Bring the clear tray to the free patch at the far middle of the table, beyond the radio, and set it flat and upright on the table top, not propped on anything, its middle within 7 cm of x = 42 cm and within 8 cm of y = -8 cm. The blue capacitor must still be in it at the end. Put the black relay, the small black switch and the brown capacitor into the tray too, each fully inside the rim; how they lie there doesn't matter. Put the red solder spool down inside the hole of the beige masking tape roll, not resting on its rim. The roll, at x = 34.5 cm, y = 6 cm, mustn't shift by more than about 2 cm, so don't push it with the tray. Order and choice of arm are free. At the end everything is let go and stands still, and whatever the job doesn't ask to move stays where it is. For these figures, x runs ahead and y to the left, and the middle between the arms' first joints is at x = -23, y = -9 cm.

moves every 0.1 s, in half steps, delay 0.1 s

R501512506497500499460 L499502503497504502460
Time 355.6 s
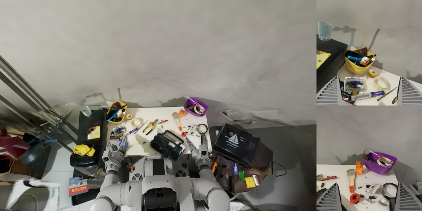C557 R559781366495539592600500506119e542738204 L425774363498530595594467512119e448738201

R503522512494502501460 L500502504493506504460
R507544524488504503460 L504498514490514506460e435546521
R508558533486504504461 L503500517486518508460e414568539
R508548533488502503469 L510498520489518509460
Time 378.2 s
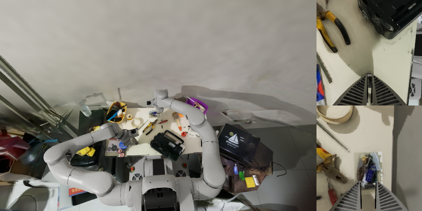C557 R495813433493599514501486599030e551716355 L453818371534594506524497403007e374695316

R540478473500522507517 L512476523502502499500
R540480462501528509517 L524472546502506499500
R548488456500528507511 L527470552503508501500
R548498456497524507500 L530476557503508501500
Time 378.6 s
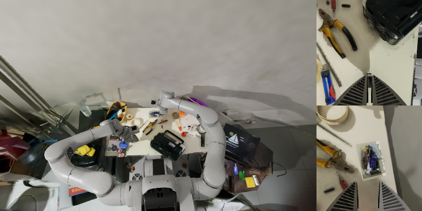C557 R502807428490598517518485597046e565715354 L455814376534594506522498402007e376693319

R547500455495524508500 L530482564504508500500
R548502452497526507500 L534482571504510500500
R533506466498518504500 L524488544503506501500
R535510462496518505500 L525488545503506501500
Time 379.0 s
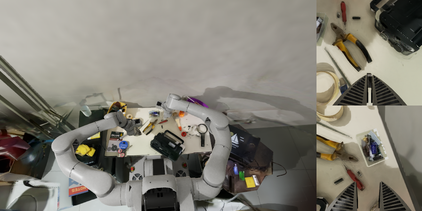C557 R510806421488598518534487593047e575719350 L461811388534594506517500401007e382691327

R538502458498522508500e552486482 L528490558503508501500
R550496463500526507500 L534488571504510500500
R537492484502516503500 L525490545504506500500e525508525
R534496479500516504500 L525492545504506500500e526510524
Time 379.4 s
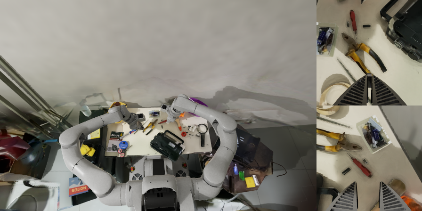C557 R517807413486597519547490587047e583720346 L466809399534594506512503401007e389691334

R536502459498522508500e549504470 L526502550501506502500
R548502459500526507500 L534498564503508501500
R533500477500518504500 L526494543502506499500
R530502477500518504500 L526496543502506499500
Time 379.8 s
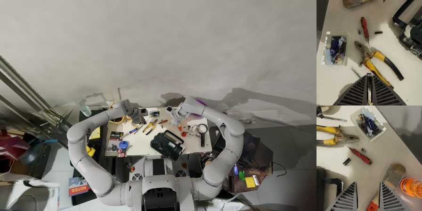C557 R524807407485597521559492580047e592721340 L470809409534594507508505400007e396693340

R532502464500522507500e555482459 L530498557503508501500
R543504460501526509500e565476449 L538498566504510500500
R531490486501516506500 L527498540502506499500
R532494483501518506500 L527502540502506499500
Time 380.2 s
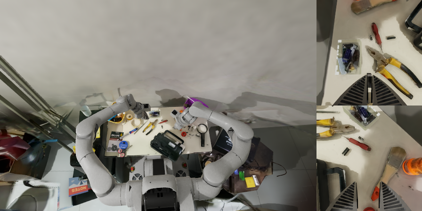C557 R531809400484596523570495571047e601719333 L475809419534594507503507400007e406694346

R536504464501524509500 L528506553503508501500
R544510457499526510500 L533506557503508501500
R529508471499516505500 L524502532e539518514
R522508475498514504500 L518502515e520514506
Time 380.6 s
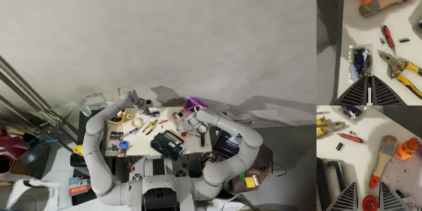C557 R537809395483595526580498560047e609719323 L479810429534594507498509400007e416696350

R520510471499514505500 L509510506
R524512471499514505500 L508506509500502500500
R522512475498512504500 L507504507
R516510481498510504500 L506504506
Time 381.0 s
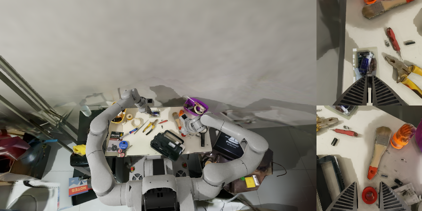C557 R542811390483594528586500552047e614719316 L481811432534594508498509400007e420698351

R511506484499508503500 L504504502
R507506484499508503500 L503502501
R505508485498506501500
R504508488497504502500
